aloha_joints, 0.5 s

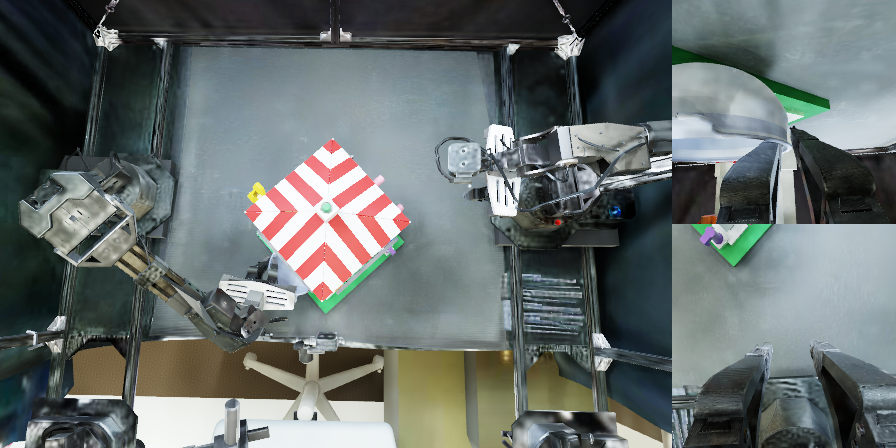R joints 5 -43 44 -3 69 7, -8 -260 210, 1 33 -95, 100 -1 1, 28. L joints -42 29 8 32 81 41, -148 126 60, 64 -9 -77, 13 99 -1, 5. Camera -218 -22 935, 18 1 -98, 3 -100 0
[-0.737, 0.498, 0.133, 0.555, 1.411, 0.714, 0.08, 0.081, -0.751, 0.761, -0.046, 1.209, 0.118, 0.45]

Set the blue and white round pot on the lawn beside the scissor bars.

[-0.739, 0.497, 0.147, 0.554, 1.408, 0.703, 0.00, 0.081, -0.751, 0.761, -0.046, 1.209, 0.118, 0.47]
